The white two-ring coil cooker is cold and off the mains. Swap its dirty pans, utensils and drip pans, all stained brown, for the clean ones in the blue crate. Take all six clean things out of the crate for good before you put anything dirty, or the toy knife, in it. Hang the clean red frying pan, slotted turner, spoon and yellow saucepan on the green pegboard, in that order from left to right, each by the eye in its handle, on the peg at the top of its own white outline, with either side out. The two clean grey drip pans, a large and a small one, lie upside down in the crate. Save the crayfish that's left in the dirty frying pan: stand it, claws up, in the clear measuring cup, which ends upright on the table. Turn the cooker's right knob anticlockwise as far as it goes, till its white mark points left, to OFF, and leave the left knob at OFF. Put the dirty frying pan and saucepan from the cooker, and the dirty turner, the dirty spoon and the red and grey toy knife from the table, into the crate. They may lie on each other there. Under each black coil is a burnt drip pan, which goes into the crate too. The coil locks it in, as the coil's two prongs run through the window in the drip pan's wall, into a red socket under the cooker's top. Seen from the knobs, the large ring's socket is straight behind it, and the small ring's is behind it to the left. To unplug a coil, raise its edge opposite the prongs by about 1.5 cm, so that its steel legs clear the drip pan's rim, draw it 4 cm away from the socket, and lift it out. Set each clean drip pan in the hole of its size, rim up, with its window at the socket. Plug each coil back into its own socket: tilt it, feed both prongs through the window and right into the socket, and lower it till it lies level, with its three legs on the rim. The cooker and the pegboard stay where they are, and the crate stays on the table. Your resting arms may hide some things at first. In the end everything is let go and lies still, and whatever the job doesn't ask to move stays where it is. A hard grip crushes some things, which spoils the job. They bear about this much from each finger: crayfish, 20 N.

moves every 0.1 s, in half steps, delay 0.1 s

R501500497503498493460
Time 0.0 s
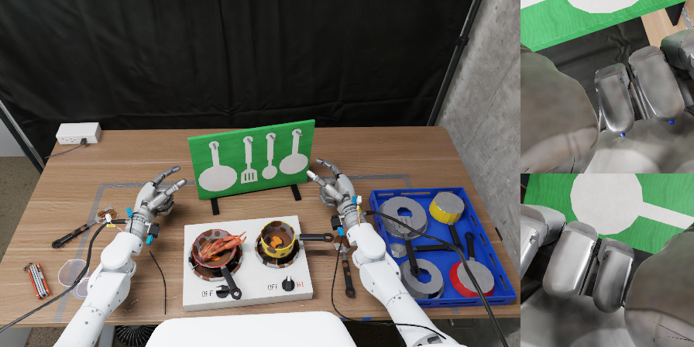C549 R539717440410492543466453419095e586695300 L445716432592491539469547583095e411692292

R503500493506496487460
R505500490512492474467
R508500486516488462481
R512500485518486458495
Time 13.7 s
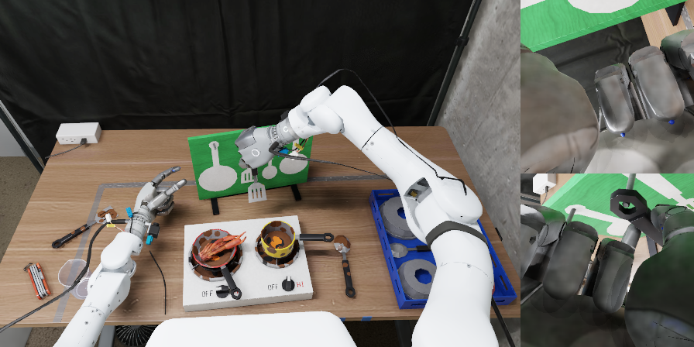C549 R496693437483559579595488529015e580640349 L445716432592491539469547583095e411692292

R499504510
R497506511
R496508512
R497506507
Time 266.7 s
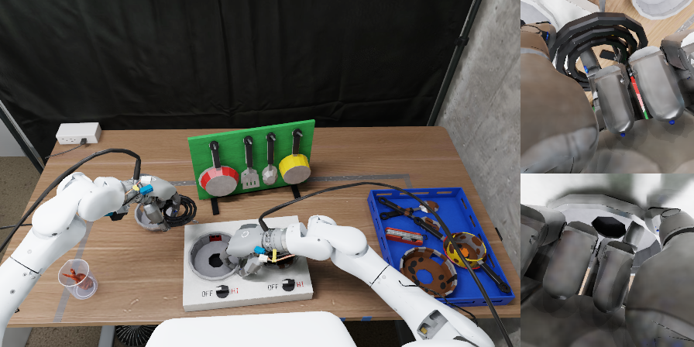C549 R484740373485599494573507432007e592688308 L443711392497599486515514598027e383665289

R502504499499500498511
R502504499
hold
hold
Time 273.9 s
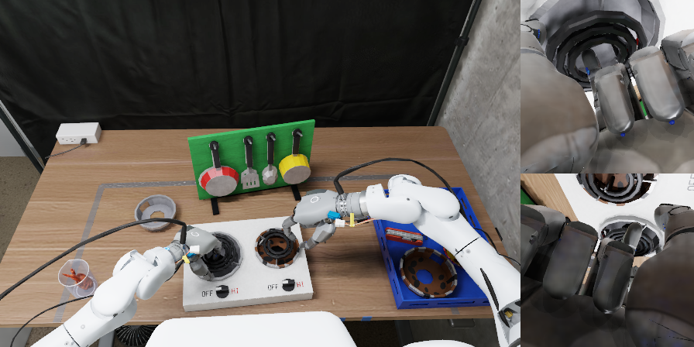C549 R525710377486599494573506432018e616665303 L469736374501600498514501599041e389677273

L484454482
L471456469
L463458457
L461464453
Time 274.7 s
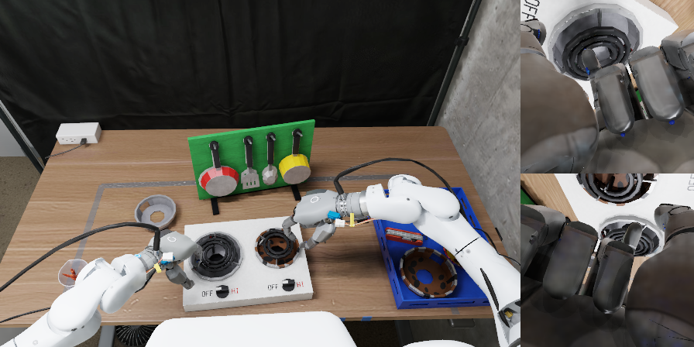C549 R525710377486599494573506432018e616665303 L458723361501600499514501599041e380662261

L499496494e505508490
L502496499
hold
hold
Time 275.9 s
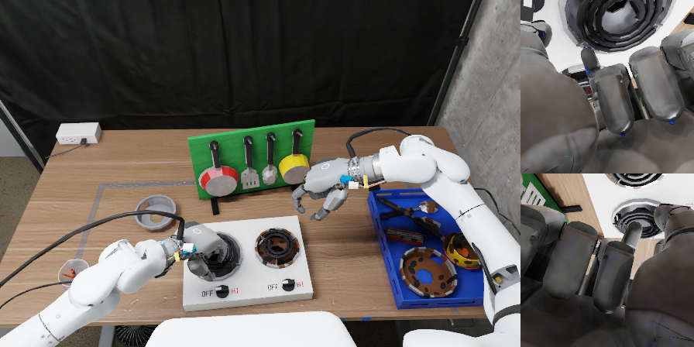C549 R531690391483597485575503434018e610658320 L478724369504600497537501593033e386671279

R528392586 L591496551505536504500
R529390583504500500500 L569496539505528504500
R528390582508502497500e467408568 L544498529503518505500
R527394577510504496500e473402555 L520500516502508503500
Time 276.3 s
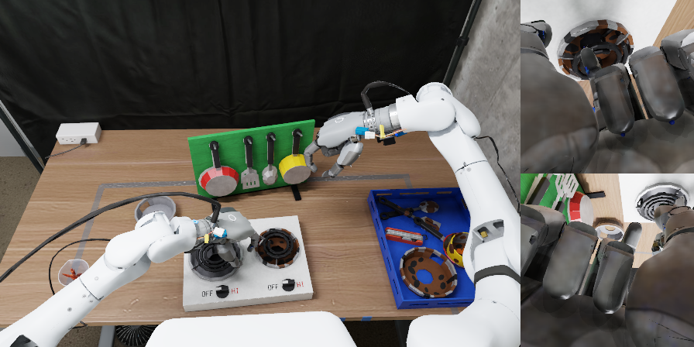C549 R537669406482597486575505434018e603646334 L492723376500600499555500584033e394678294

R531400572510506494500 L507500507
R521426555510506494500
R510444539509504499500
R506476517e494466509
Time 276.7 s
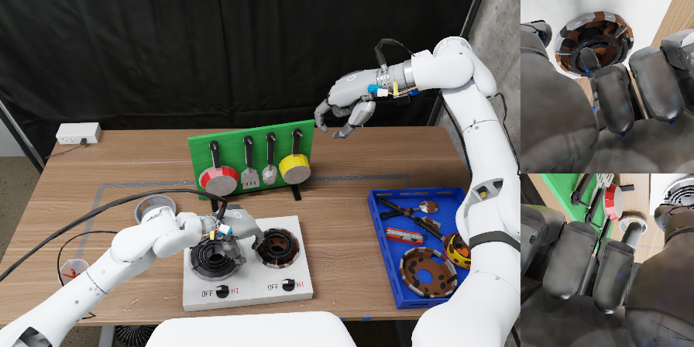C549 R542654418485599494573507432018e598633341 L493723377500600500556500583033e395678297

R500494504e501480502
R504506500
R500504500
hold
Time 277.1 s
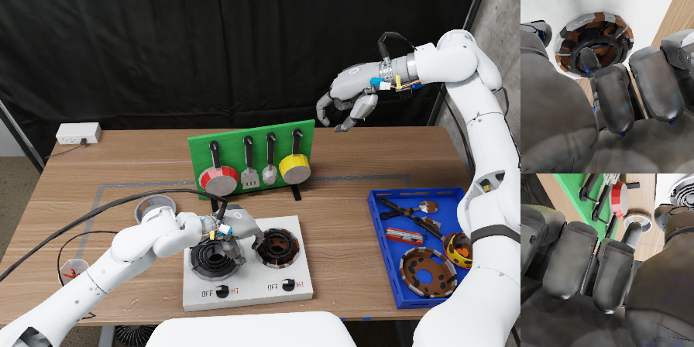C549 R542653418485599494573507432018e598630342 L493723377500600500555500583033e396679298

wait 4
L508504505
L517506508
L536514515
L549520521
L556524522
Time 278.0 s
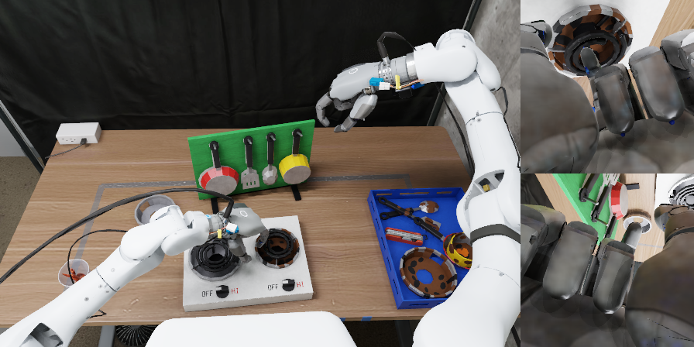C549 R542653418485599494573507432018e598630342 L499726380500600501555500583033e401681301

L555526524497502499500
L541528517
L528530511
L512526504
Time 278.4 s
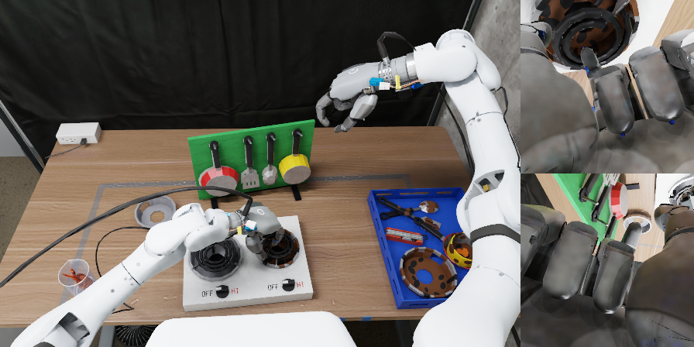C549 R542653418485599494573507432018e598630342 L508731384500600500556500583033e408684305

L504520500
L500508500
hold
hold
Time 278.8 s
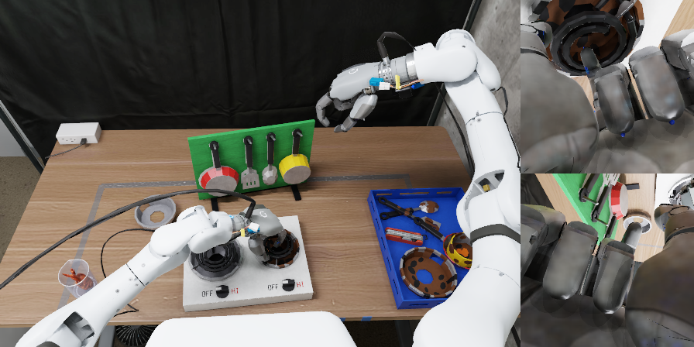C549 R542653418485599494573507432018e598630342 L508734384500600500556500583033e409685306

hold
L500506496501502502500
L501510494
L501516494
L499520498
L501518497
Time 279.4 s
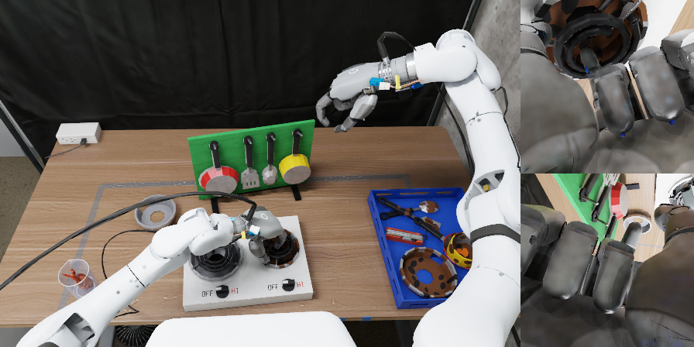C549 R542653418485599494573507432018e598630342 L508736384499600500556500583033e409685305

L501514497
L503508498500502500468
L500504500500502500468
L499502498500500500487
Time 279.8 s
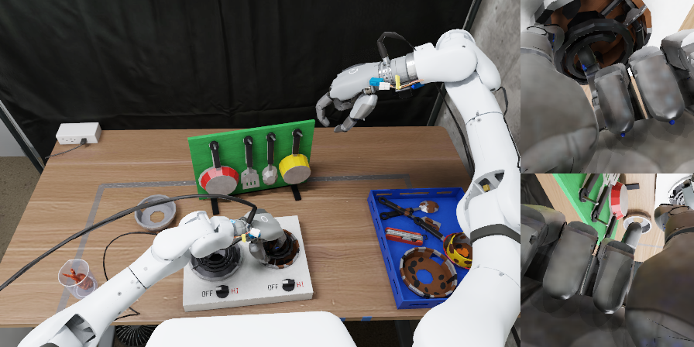C549 R542653418485599494573507432018e598630342 L509738384499600500557500582015e409686305

L499502498500500500487
L499502498500500500487
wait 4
L500496500497500495490
L498494501492500491490
L498490501491500489490
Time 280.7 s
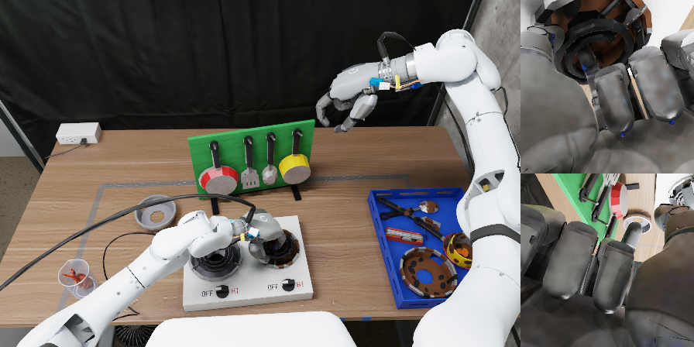C549 R542653418485599494573507432018e598630342 L509737383503600498557500582015e409685305

L496490505494500490490
L495490508494500490490
L494490509494498490490
L500492504497498495490
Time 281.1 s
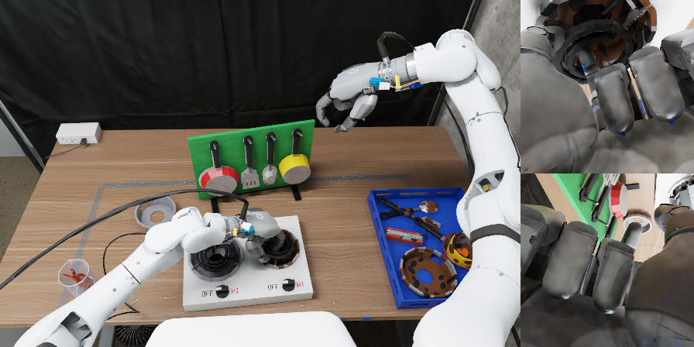C549 R542653418485599494573507432018e598630342 L509736383510599492557501582015e408685305

L507494500
L509494499
L513492494
L515492493
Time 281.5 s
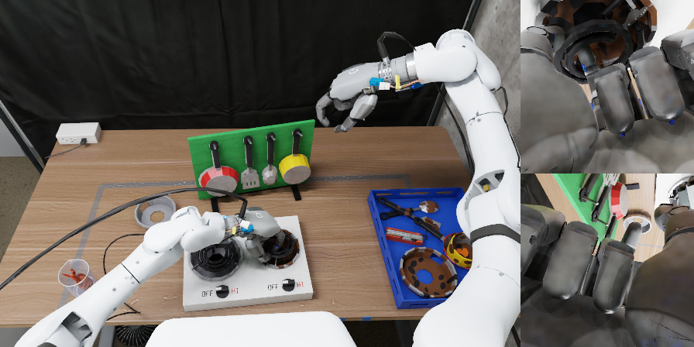C549 R542653418485599494573507432018e598630342 L509735383510599492557501582015e409685305

L513494494
L514494496
L514492496
L515492493
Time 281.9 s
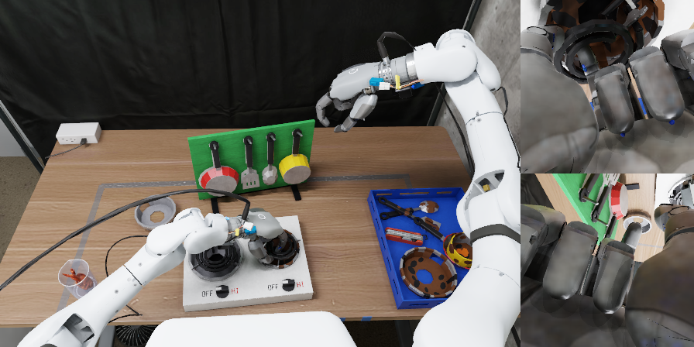C549 R542653418485599494573507432018e598630342 L511735381510599492557501582015e409686305

L513492494
L515492493
L514492496
L514494496
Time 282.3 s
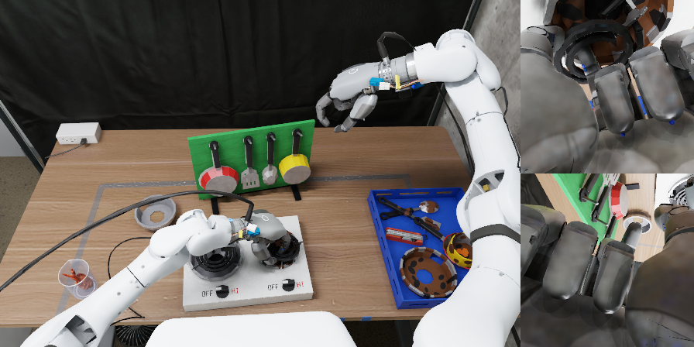C549 R542653418485599494573507432018e598630342 L513735380510599492557501582015e410687304

L513494494
L513492494
L515492493
L516492495
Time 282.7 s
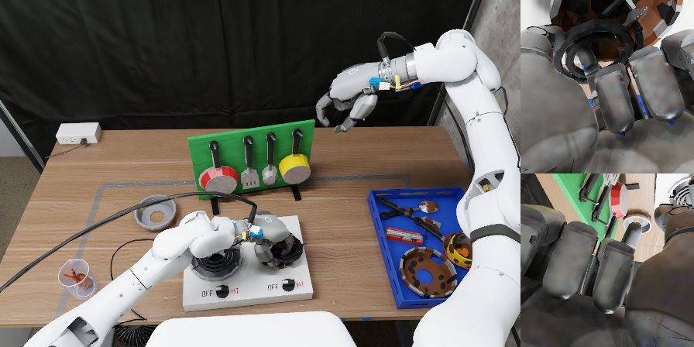C549 R542653418485599494573507432018e598630342 L515734379510599492557501582015e411687304

L513492494
L508494497
L506494501
L504494502
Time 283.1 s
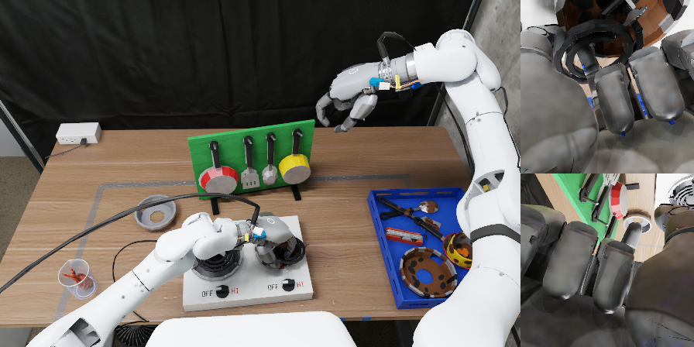C549 R542653418485599494573507432018e598630342 L517734378511599492557501582015e411688304

L504494502
L502494503
L502496503
L502496503
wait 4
R499518498500502500505 L500488500
R497536495500502500505 L500478500
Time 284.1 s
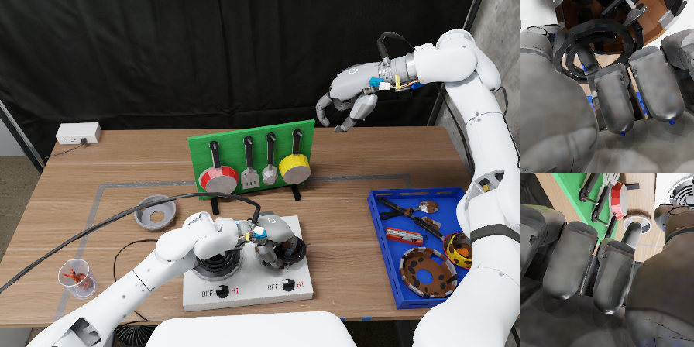C549 R542654419485599494572507431020e599632341 L517733378511599492557501582015e412687304

R493574485497506499500 L502454499
R489602479497512502500e554544447 L502438499
R487622468495516503500e562552430 L492420510502498499490
R488634458493518500500 L480412517503496501490
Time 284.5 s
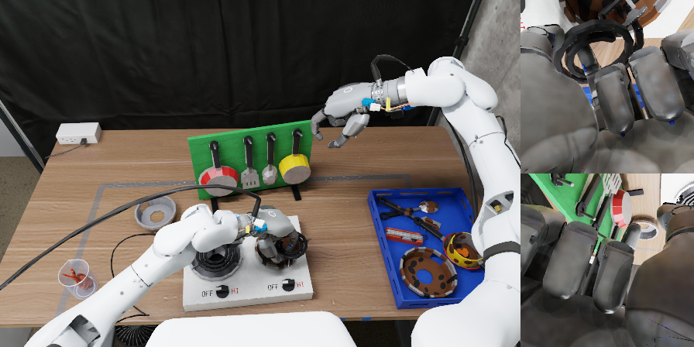C549 R540670417483598496566508425022e607639332 L517722378511599491557501582015e411686306

R476632451491520501500 L460404530502492503490
R473626446492522503500 L448400537502488503490
R470624441492526503500 L440398547503486505490
R467624433490530504500 L437398547502486503490
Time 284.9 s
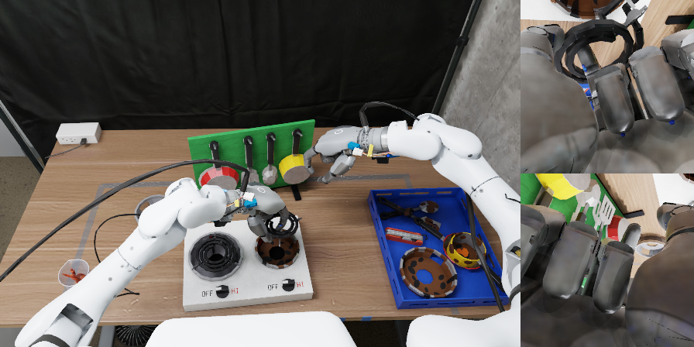C549 R535694410480598496551506414022e616646318 L507704384509599491551503586015e407680311

R465622430490530504500 L434400549504484502490e463444531
R465624430489528502500 L430402551504484502490e457436529
R465620432490526504500e507540451 L426406551503484505490
R466616434489526505500e499550458 L424406552504484502490
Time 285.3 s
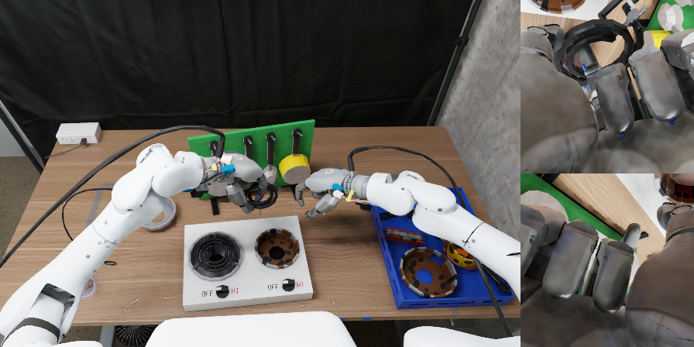C549 R529717400477597496530504405022e621651306 L494685392508599492541504591015e401670316

R473584449490520504500 L424408552503482501490e460432516
R477556460495512503500 L423410553502480499490e456424513
R487524480499506503500 L417414557504480500490
R494512487 L417420557503482498490
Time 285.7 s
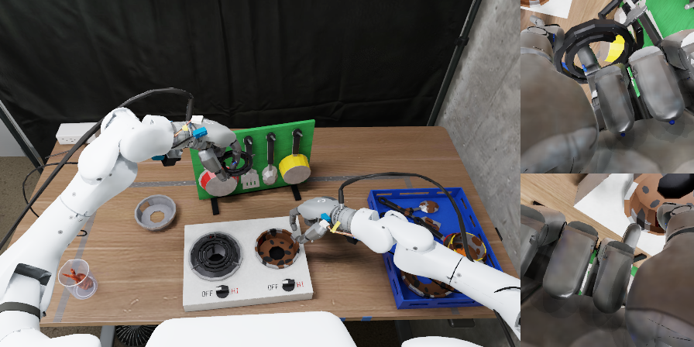C549 R525729393475597495520501402022e620657301 L479668402510599494530503595015e395658319

R498502497 L416426555502482496490e468438499
Re496514493 L418430554502480496490e465436494
Re496516493 L434452541503484498490
L458470527502490499490
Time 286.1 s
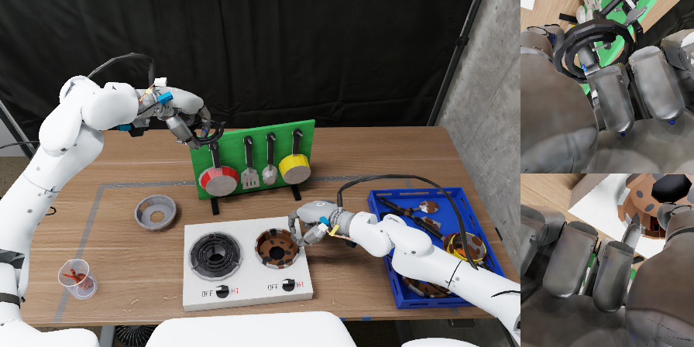C549 R525729392474597495520501402022e620658300 L465654412513599498519500598015e390649319

L479488511
L492494505e492484495
Le492488495
L496504500
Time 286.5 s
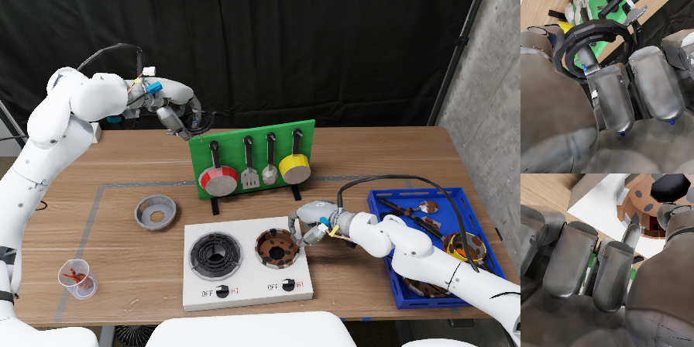C549 R525729392474597495519501402022e620659300 L462653413513599498517500599015e389646319

hold
hold
hold
R492502510
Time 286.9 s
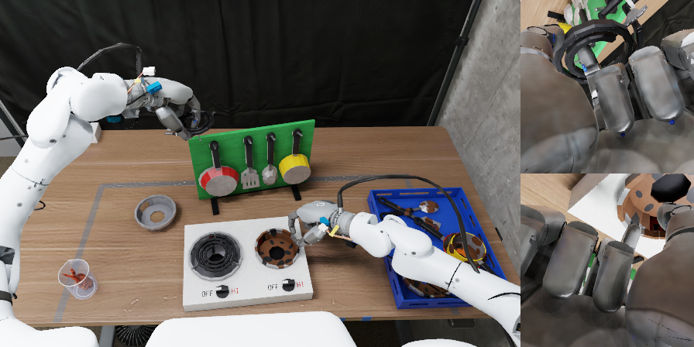C549 R525729392474597495520501402022e619660301 L462653413513599498516500599015e389645319

R483506518
R465508534498502501500
R452514547
R444516550
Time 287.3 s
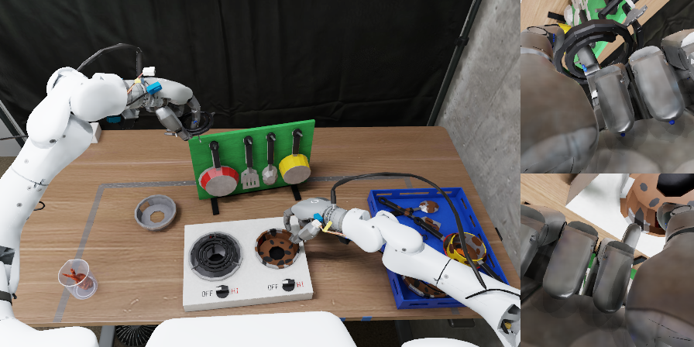C549 R519732398475597495519500402022e615665305 L462653413513599498516500599015e389645319

R445518548500502500500
R457528534
R467534519
R481532507
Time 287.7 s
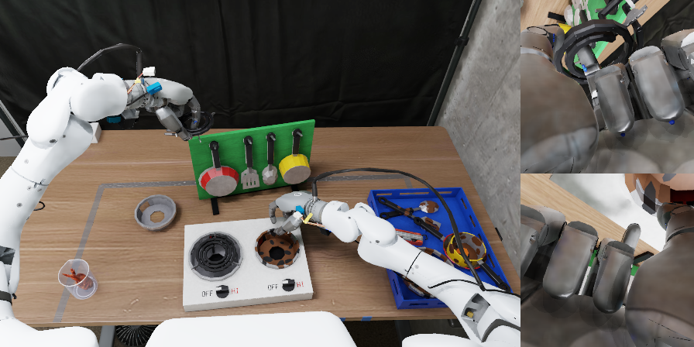C549 R511737405475597495518500402022e607673311 L462653413513599498517500599015e389645319

R488522500
R496510500
R497504499
hold
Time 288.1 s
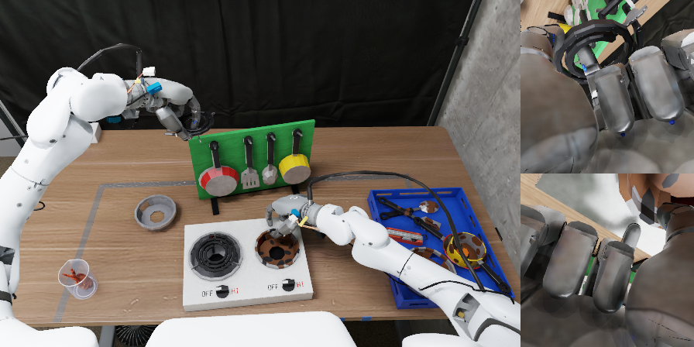C549 R510740405475597495518499402022e605674312 L462653413513599498517500599015e389645319

hold
R497502499
R497506499
R500508500
R500508500
R500508500
